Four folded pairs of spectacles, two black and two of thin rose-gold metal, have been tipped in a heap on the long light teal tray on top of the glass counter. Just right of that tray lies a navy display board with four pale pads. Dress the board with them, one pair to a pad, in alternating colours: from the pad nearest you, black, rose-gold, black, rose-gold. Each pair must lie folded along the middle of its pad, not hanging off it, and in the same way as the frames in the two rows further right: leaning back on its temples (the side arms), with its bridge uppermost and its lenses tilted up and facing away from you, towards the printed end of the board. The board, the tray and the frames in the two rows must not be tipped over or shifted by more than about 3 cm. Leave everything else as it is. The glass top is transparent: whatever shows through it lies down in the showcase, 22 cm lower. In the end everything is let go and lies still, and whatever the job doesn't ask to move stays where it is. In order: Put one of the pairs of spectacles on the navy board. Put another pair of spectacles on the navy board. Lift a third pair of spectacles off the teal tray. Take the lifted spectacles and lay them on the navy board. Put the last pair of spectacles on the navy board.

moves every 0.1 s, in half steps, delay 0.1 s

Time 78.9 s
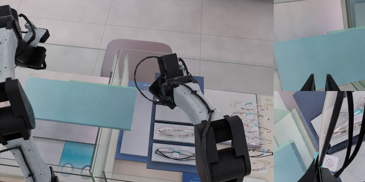C558 R521724389486587548568544441003 L422703404520594527595488472015

R518514473492554542500
R516514473491550540500
R516514471493546537500
R514512474493544535500
R512512474493540533500
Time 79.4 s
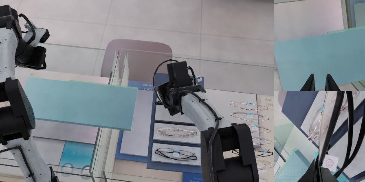C558 R525725386483584551536554424003 L422703404520594527595488472015

R511512476495536533500
R511514476494534529500
R511514476492530527500
R507514479493526523500
R505512481495522521500
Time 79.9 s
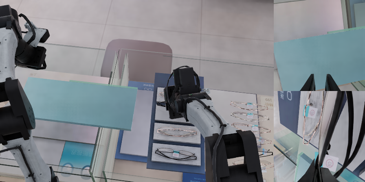C558 R527725383481582554510556418003 L422703404520594527595488472015

R503512481495516519500
R504512483496512515500
R504512485495508511500
R502512486495504509500
R500512488497502507500
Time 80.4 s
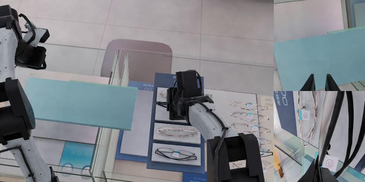C558 R528725382480581555500556417003 L422703404520594527595488472015

R500512488
R500512488
R498510488
R499508492
R499504496
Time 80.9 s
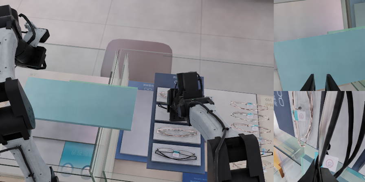C558 R528727381479581554499555417003 L422703404520594527595488472015

hold
hold
hold
hold
R504516499
R506528501
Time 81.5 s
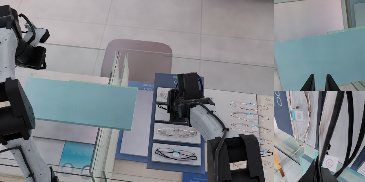C558 R528727381478581555498556417003 L422703404520594527595488472015

R506536499
R506538497
R503542495492500499500
R501546496492500497500
R501548496492500497500
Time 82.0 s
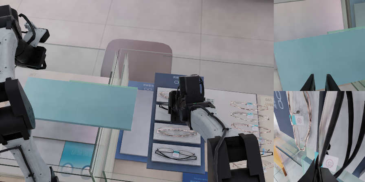C558 R529729382478579557497558418003 L422703404520594527595488472015

R499546494492500497500
R501546494492500497500
R499542494492500497500
R501538494492500497500
R501532494492500497500
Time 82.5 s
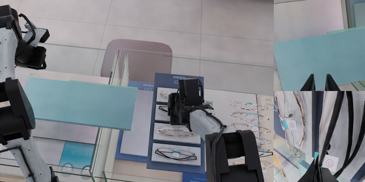C558 R529733382478579557497558418003 L422703404520594527595488472015

R499528496492500497500
R499528496492500497500
R499528496492500497500
R499520496494500499500
R500508500
